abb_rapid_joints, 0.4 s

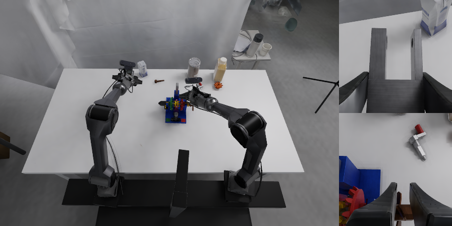R joints 51 110 -74 -45 40 67, 432 -119 126, 63 -11 -76, -6 -99 9, 15. L joints -11 118 -90 34 28 -29, 552 254 121, 68 16 -71, -4 -97 -25, 54. Camera -173 38 927, 52 -2 -85, -1 -100 2
T_ROB_R: MoveAbsJ [50.5,109.6,-73.5,-44.8,40.4,66.9], vmax, fine, tool0;
T_ROB_R: g_MoveTo 14.7;
T_ROB_L: MoveAbsJ [-11.1,117.6,-89.9,34.4,28.5,-29.0], vmax, fine, tool0;
T_ROB_L: g_MoveTo 53.6;

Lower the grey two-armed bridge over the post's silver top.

T_ROB_R: MoveAbsJ [44.0,94.1,-55.7,-50.0,13.0,65.3], vmax, fine, tool0;
T_ROB_R: g_MoveTo 36.9;
T_ROB_L: MoveAbsJ [-14.8,108.7,-79.4,38.9,17.0,-18.0], vmax, fine, tool0;
T_ROB_L: g_MoveTo 11.9;
